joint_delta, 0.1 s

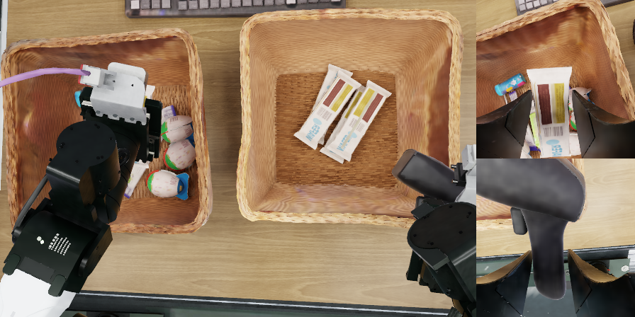R joints 35 72 81 -79 15 37, 205 -192 236, 40 -3 -92, -7 -100 0, 40. L joints -22 76 59 -17 -14 1, 379 208 199, 82 -6 -57, -17 -97 -15, 45. Camera 286 -11 855, 3 11 -99, 2 -99 -11

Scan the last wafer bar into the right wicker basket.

R500500500500500500460 L409539691316494455495
